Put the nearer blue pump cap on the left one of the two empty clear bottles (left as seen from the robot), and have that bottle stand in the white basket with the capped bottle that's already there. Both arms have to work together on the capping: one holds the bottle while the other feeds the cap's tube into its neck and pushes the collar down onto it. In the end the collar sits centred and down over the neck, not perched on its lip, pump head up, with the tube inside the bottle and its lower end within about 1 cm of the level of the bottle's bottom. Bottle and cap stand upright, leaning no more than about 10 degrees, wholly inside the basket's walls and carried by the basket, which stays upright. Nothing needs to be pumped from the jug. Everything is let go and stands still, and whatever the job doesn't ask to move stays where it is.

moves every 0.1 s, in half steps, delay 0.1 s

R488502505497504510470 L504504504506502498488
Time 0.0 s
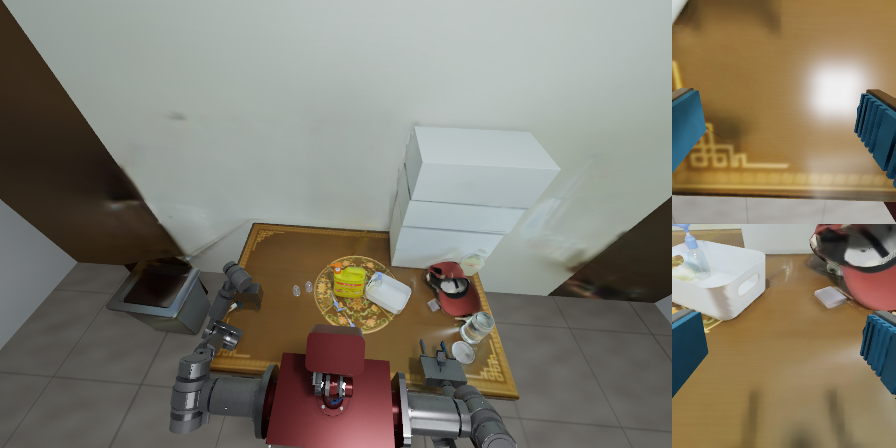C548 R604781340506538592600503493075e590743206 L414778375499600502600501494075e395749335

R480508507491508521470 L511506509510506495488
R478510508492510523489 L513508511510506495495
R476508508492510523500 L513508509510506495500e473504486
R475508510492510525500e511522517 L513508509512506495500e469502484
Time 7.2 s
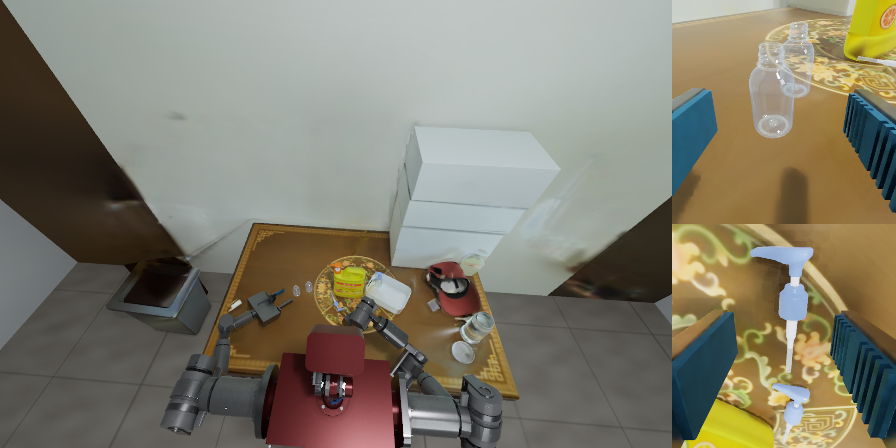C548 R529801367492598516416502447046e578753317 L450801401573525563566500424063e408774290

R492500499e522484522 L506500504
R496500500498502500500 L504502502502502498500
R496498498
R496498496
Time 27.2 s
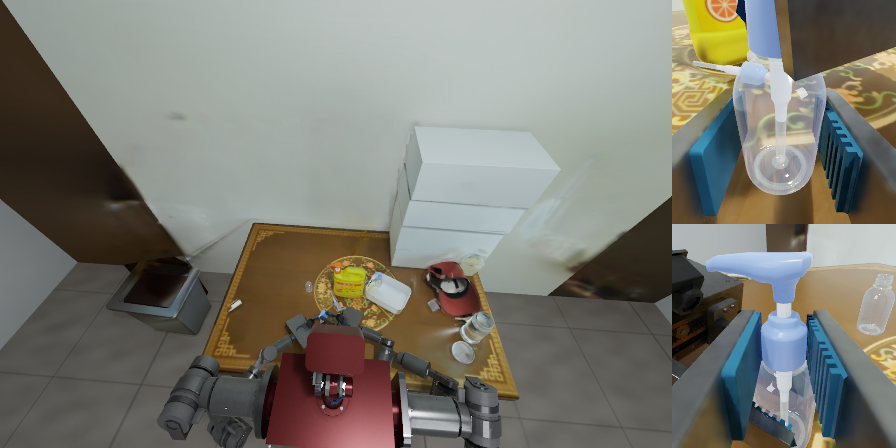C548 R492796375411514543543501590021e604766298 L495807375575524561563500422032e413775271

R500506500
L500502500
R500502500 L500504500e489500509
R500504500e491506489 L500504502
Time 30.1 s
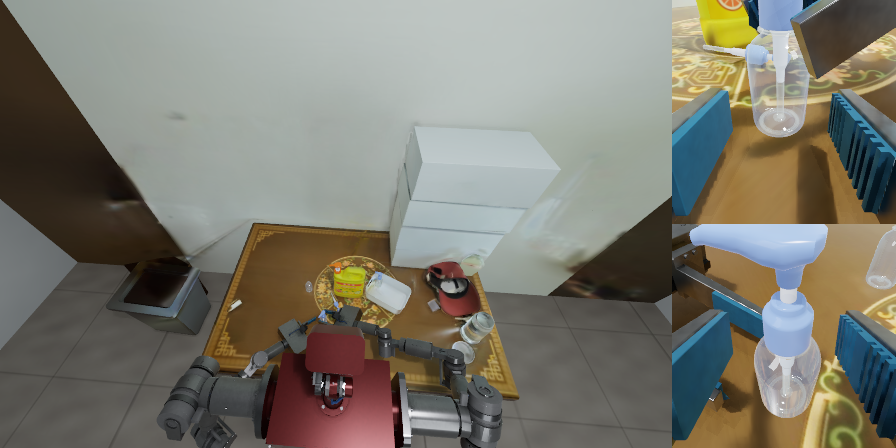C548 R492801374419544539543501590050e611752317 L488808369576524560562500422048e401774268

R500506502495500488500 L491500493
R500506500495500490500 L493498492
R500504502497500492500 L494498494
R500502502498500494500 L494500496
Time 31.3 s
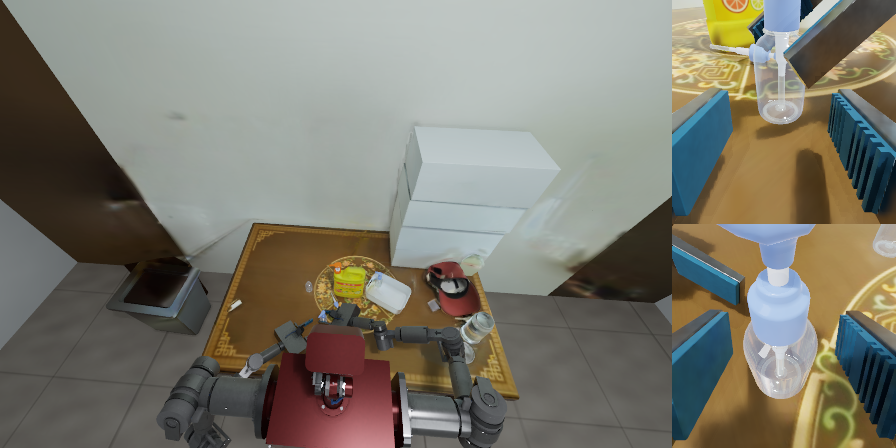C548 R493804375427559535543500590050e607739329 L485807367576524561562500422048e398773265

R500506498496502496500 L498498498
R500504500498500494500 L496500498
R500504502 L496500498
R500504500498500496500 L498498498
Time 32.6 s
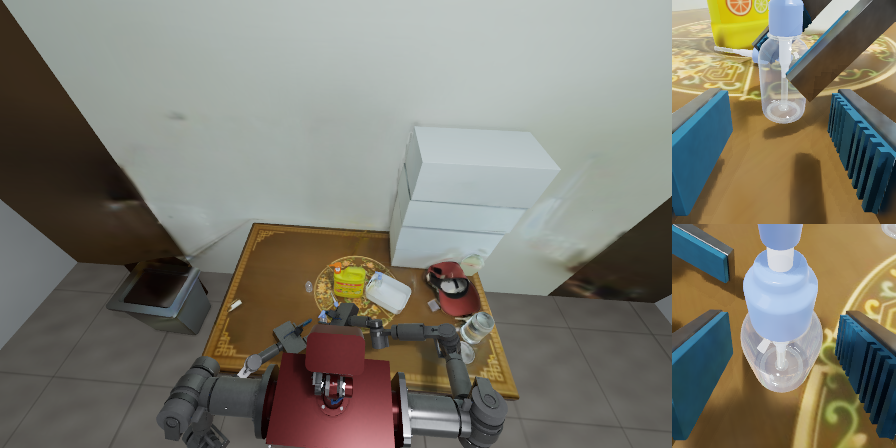C548 R492806375431564533544500590049e604737331 L483806366576524561563500422048e397772264

R500500500500500500490
R500500502500500500490
R500500500500500500490
R500500500500500500490
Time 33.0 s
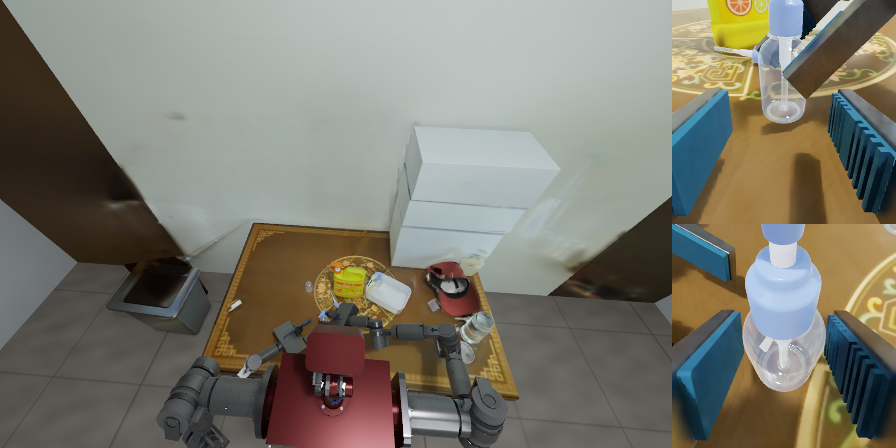C548 R492806375431564533544501590035e604737331 L483806366576524561563500422048e397772264

R500502500500500500490
R500500500500500500490
R500500500500500500495
R500500500500500500495
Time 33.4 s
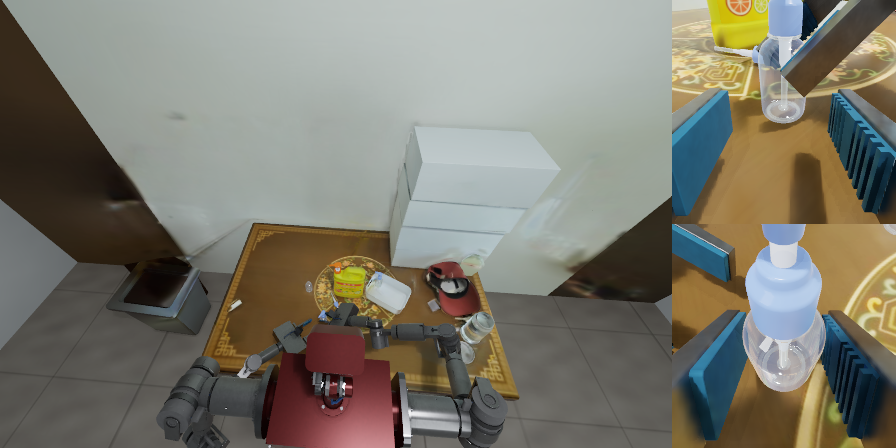C548 R492806375431564533544501590034e604737331 L483806366576524561563500422048e397772264

R500500500500500500495
R500500500500500500505
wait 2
R500488500
R500476500
R500472500
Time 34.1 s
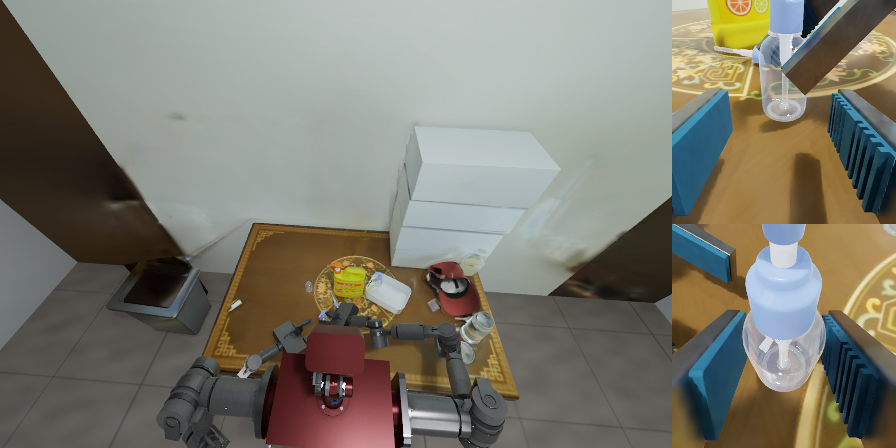C548 R492804374431564533543500590034e604736331 L483806366576524561563500422048e397772264

R500472502e508502497
R502472502e508508493
R502476500
R500488500
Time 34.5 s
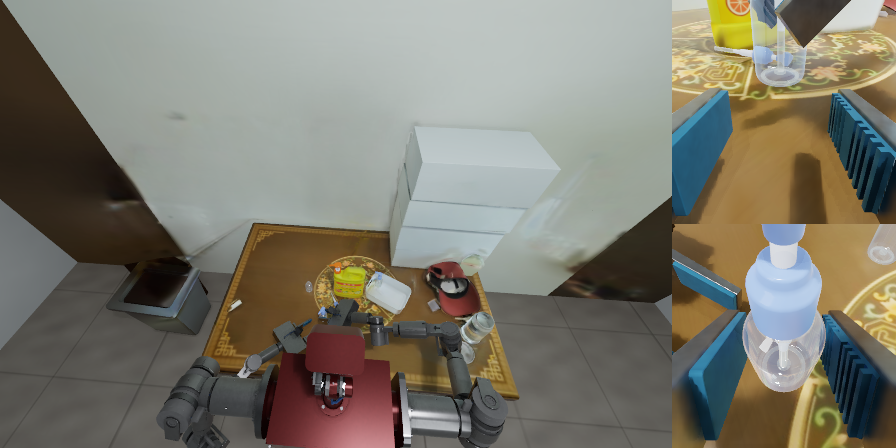C548 R492798375431564533544501590034e605735332 L483806366576524561563500422048e397772264

hold
hold
hold
R516500505498506500500e510502497
R562498522496518498500e539502489
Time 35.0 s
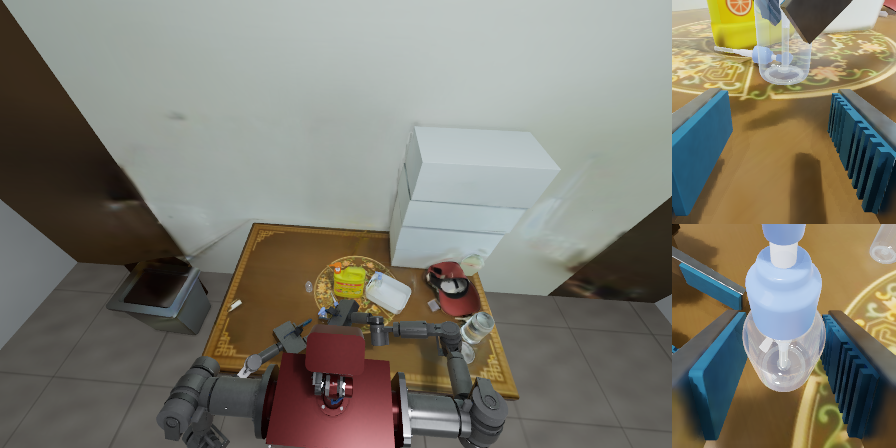C548 R494798375432565534545501589034e609735331 L483806366576524561563500422048e397772264

R619492541494534494500e575502479
R668480554494548494500e602500465
R703466557496558496500e615496448
R722450552500564496500e618490435
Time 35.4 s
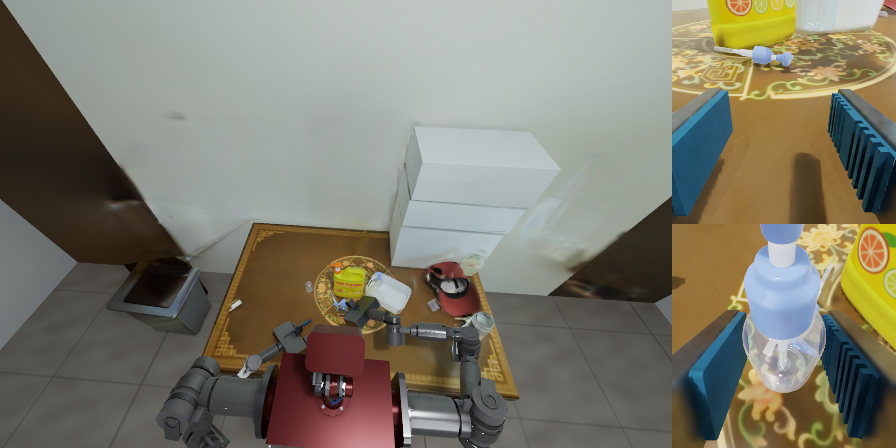C548 R527793386448568552573503569034e626734323 L483806366576524561563500422048e397772264

R725436538506566498500e609484428
R702432521510560499500e591482427
R661440508510546499500e570482437
R596462503506526502500e539488459
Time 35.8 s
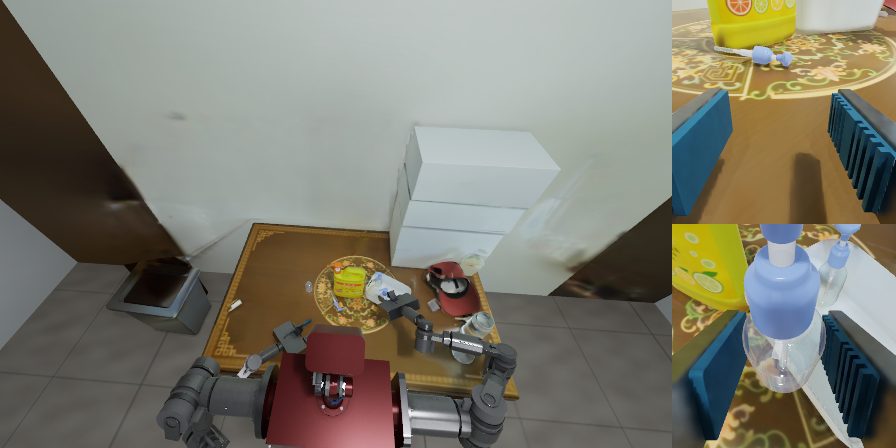C548 R570779391476565572595500532034e644731311 L483806366576524561563500422048e397772264

R538486501502510500500e517496483
R508498499
hold
hold
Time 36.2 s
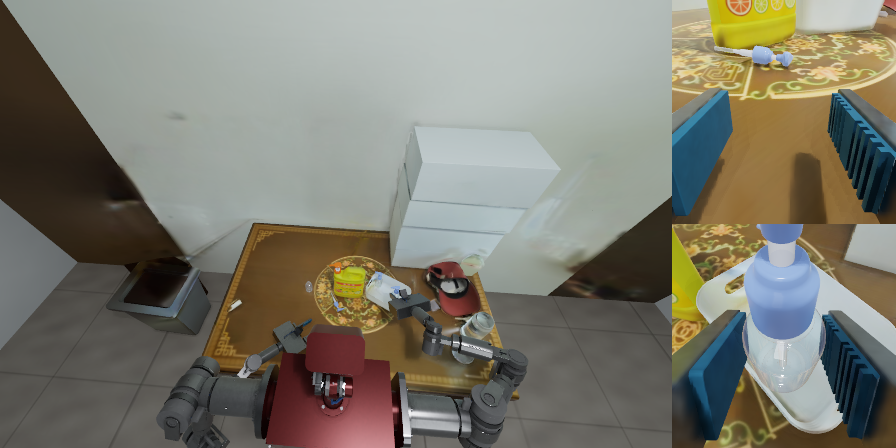C548 R574777391480564574596499527034e648730308 L483806366576524561563500422048e397772264

hold
R501502512
R502504524
R502504528
R500502528e486528497
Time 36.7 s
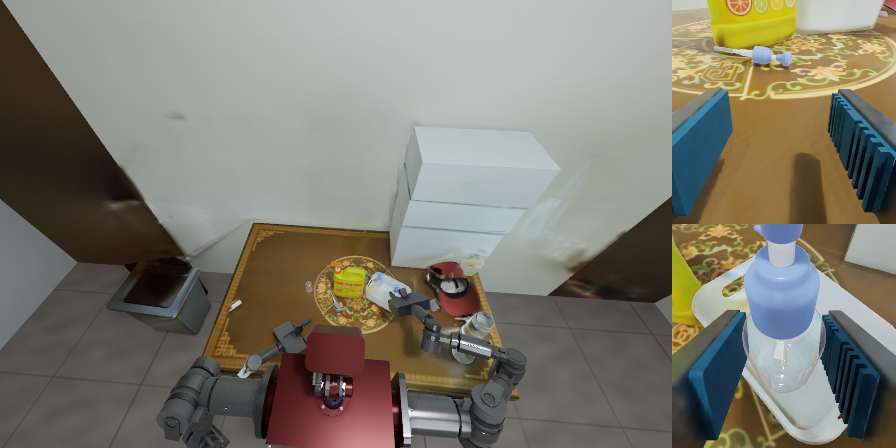C548 R575778395479564574596500527034e647731308 L483806366576524561563500422048e397772264

R500502526e484536495
R500506524
R500504526
R501502520
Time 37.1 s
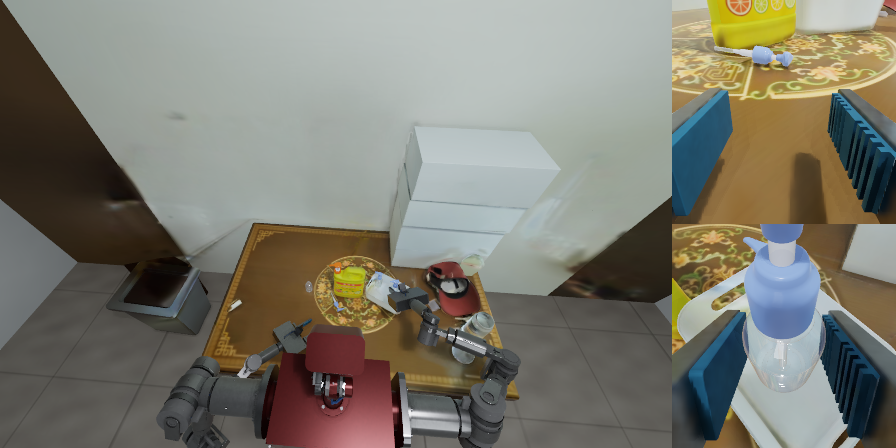C548 R575779400480565574596500527034e644735309 L483806366576524561563500422048e397772264

R501510514e487526493
R499522512e485534489
R499524512
R499524512
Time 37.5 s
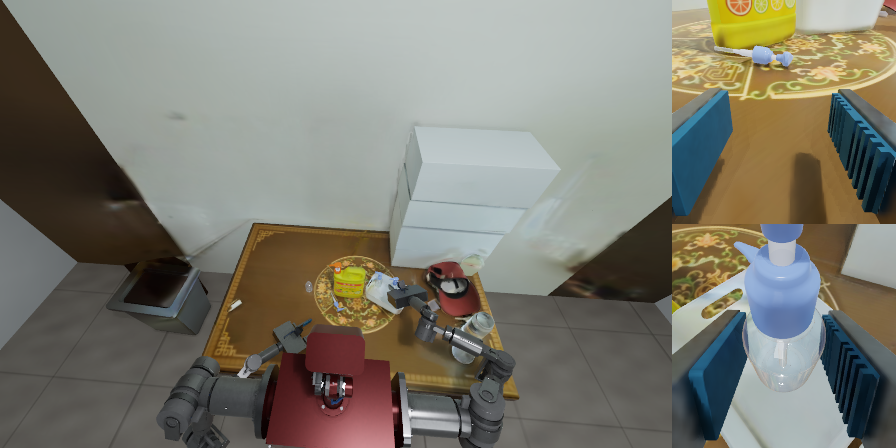C548 R575781404479564574596500527034e642738309 L483806366576524561563500422048e397772264

R501524512
R501524512
R499516508e490518495
R498518504e489520491
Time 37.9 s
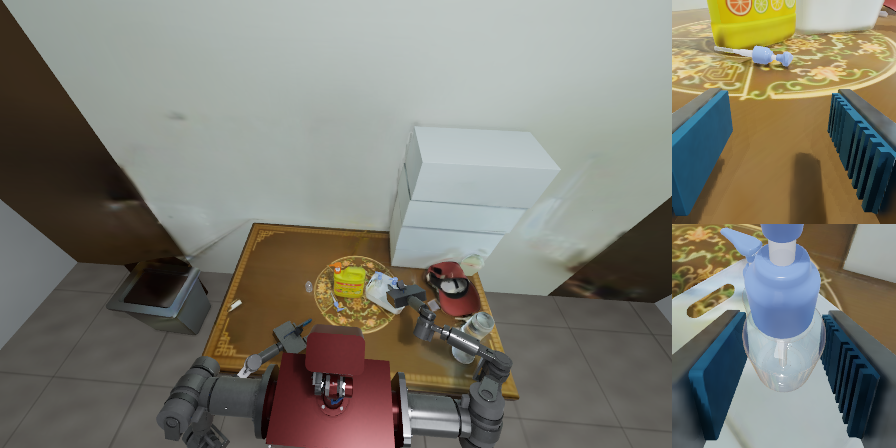C548 R575786406479564574596500527034e640740309 L483806366576524561563500422048e397772264

R500528502
R500528502
R500528502
R498526504
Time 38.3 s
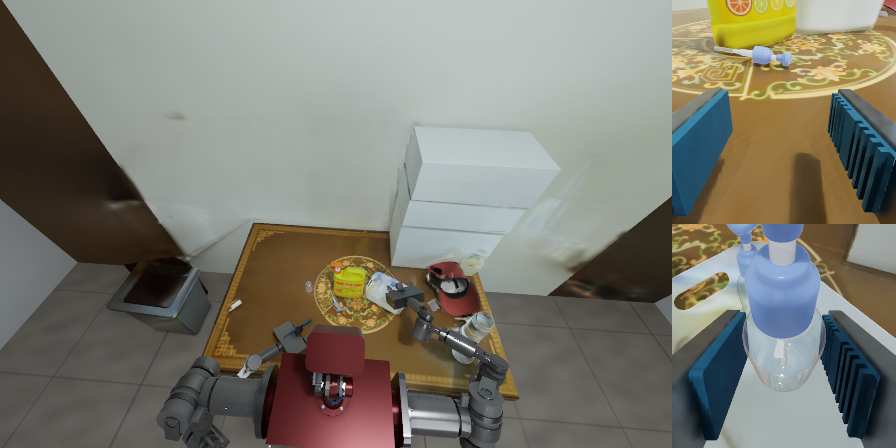C548 R575791407479564574596499527034e639743307 L483806366576524561563500422048e397772264

R498522502
R500520502
R500512502
R498512500
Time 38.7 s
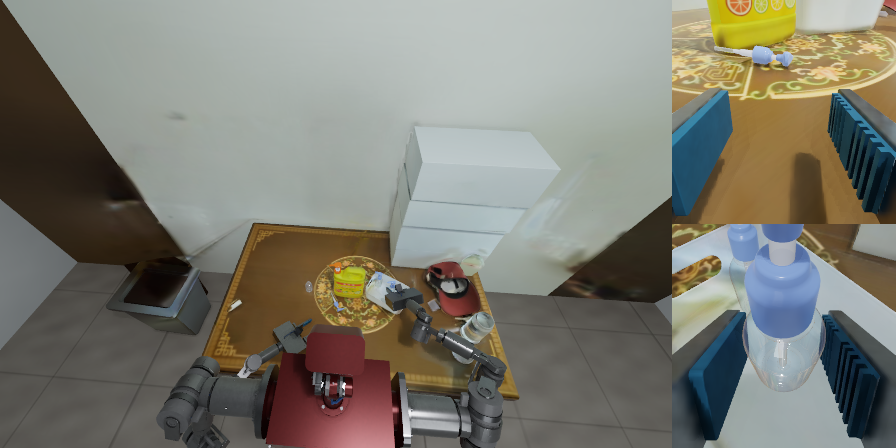C548 R576795408479564574596499527034e638745307 L483806366576524561563500422048e397772264

R500516500
R500514502
R500512502
R500512502
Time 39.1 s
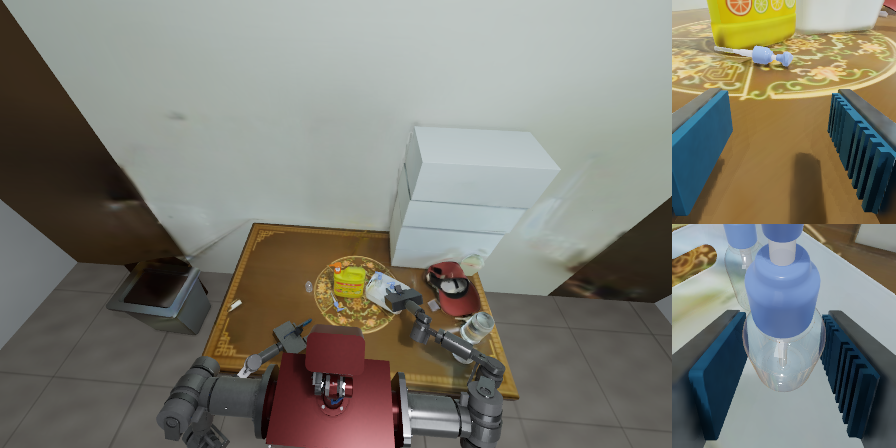C548 R575798408479564574596499527034e637746306 L483806366576524561563500422048e397772264

R498512500
R498510500
R500510502
R500508502
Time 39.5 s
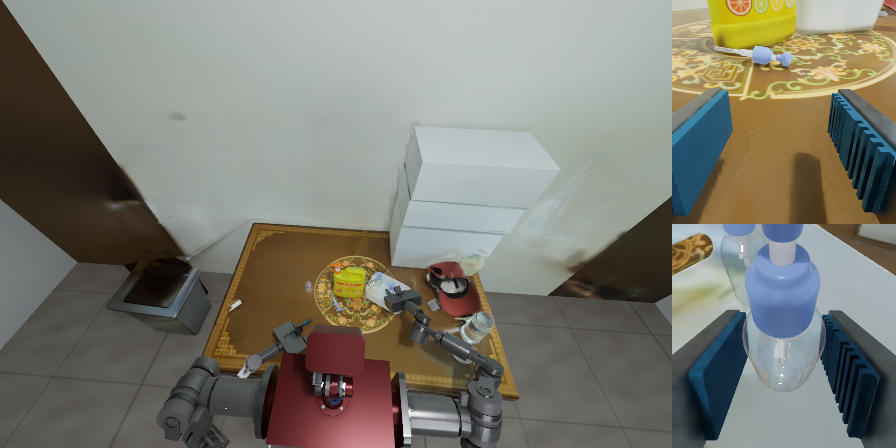C548 R575801409479564574596499527034e636747306 L483806366576524561563500422048e397772264

R500508500
R500508500
R498508500
R500506500
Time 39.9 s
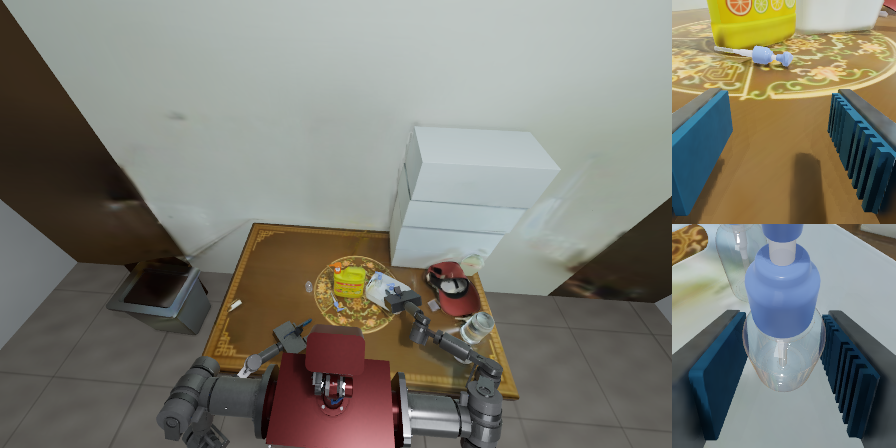C548 R575802409479564574596499527034e636747306 L483806366576524561563500422048e397772264

R500506500
R500508502
R500508502
R498508500
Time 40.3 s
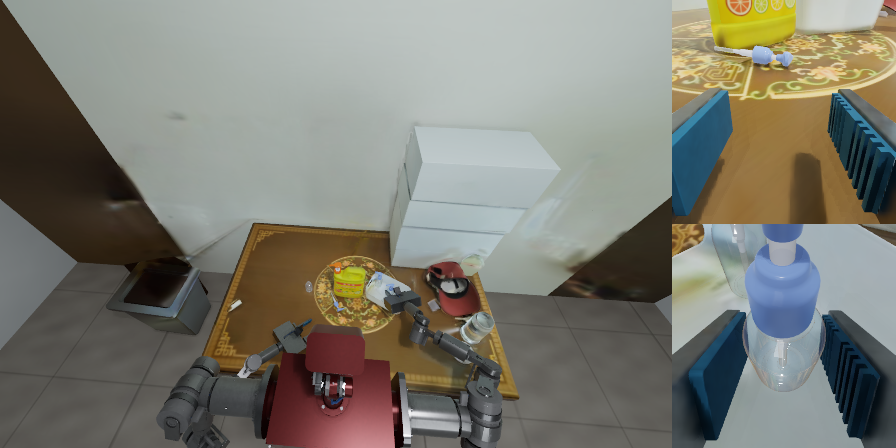C548 R576804409479564574596499527034e635748306 L483806366576524561563500422048e397772264

R498508500
R500504500
hold
hold
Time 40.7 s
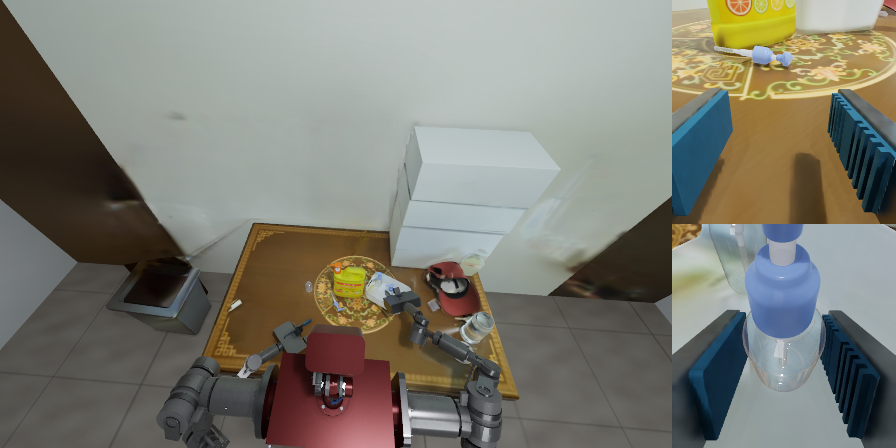C548 R575805409479564574596500527034e635748305 L483806366576524561563500422048e397772264

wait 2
R500500500500500500521
R500500500500500500521
R500502500500500500506
hold
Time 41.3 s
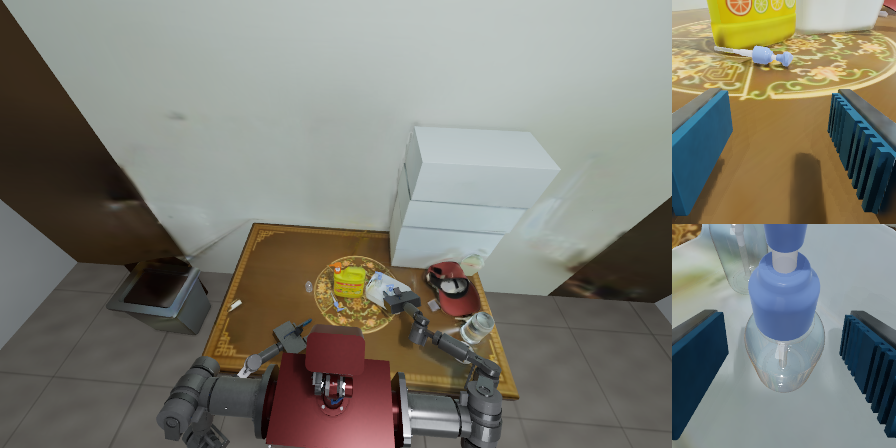C548 R575805409479564574596500527055e635748305 L483806366576524561563500422048e397772264

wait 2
R502490494
R503480486
R505478484
R507480483
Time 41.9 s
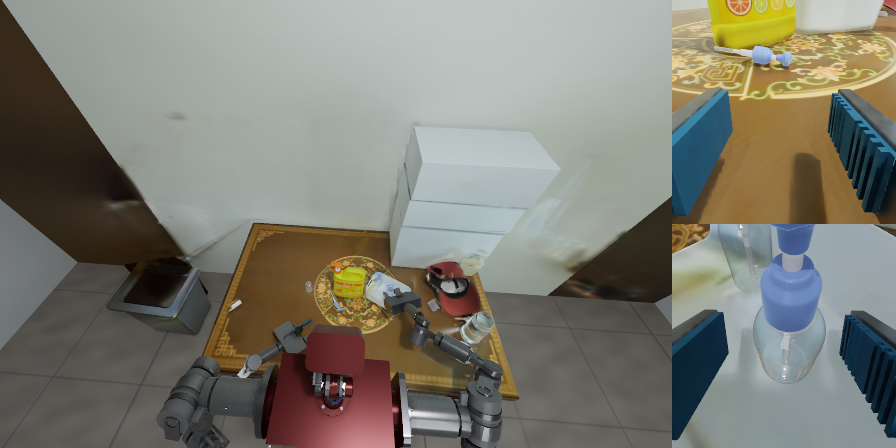C548 R575803407479564574596499528055e636748305 L483806366576524561563500422048e397772264

R507480483
R507480483
R505478484
R505482488
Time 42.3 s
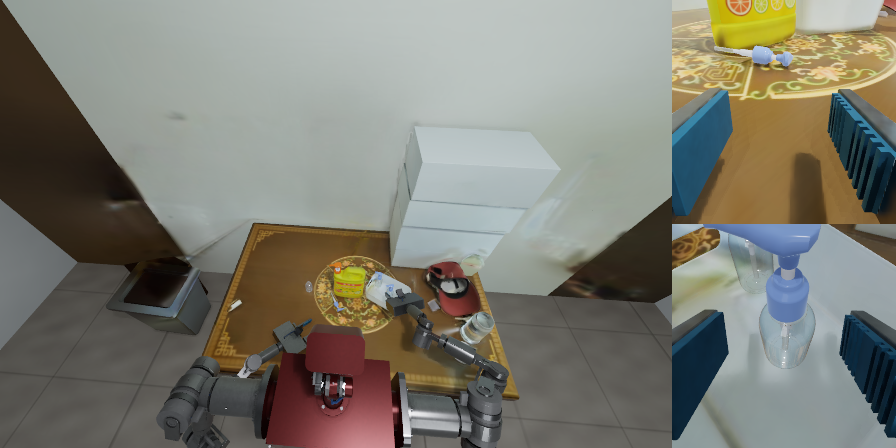C548 R577798403479564574596500527055e639746303 L483806366576524561563500422048e397772264

R505480490
R503478490
R503476490
R505476490
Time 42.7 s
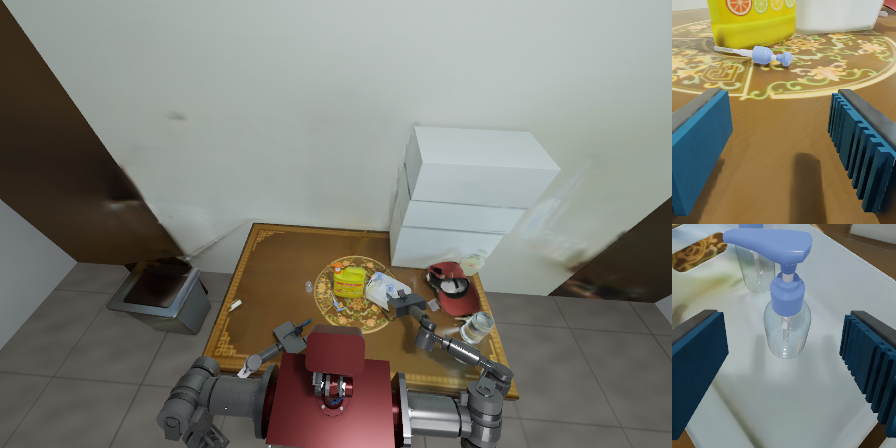C548 R577794400479564574596500527055e642745302 L483806366576524561563500422048e397772264

R505476490
R503474490
R503474490
R505480492
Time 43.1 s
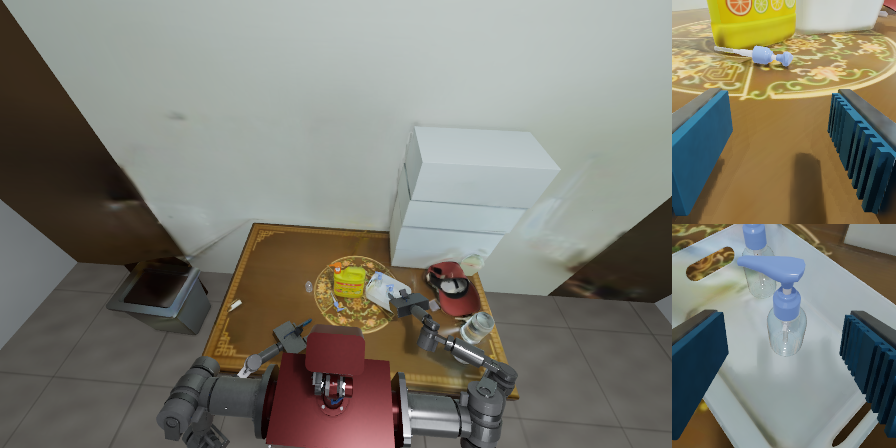C548 R578788398479564574596500527055e644743301 L483806366576524561563500422048e397772264

R504490496
hold
hold
hold
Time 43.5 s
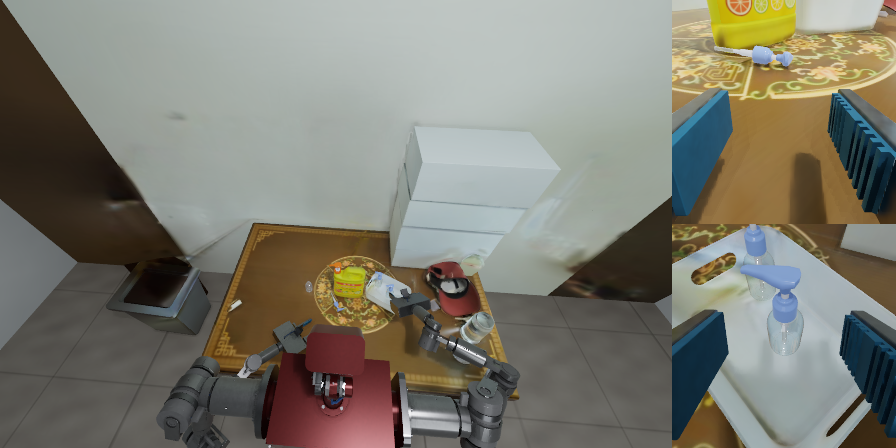C548 R578787397479564574596500527055e645742301 L483806366576524561563500422048e397772264

hold
hold
hold
hold
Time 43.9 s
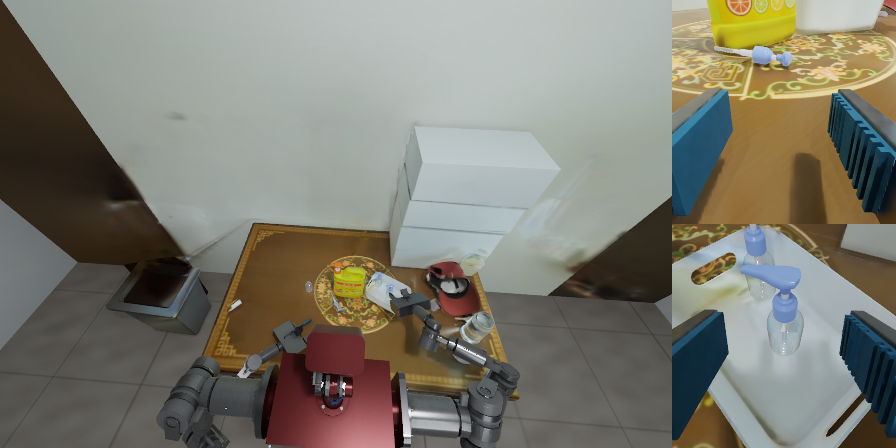C548 R578787397479564574596500527055e645742301 L483806366576524561563500422048e397772264

hold
hold
hold
hold
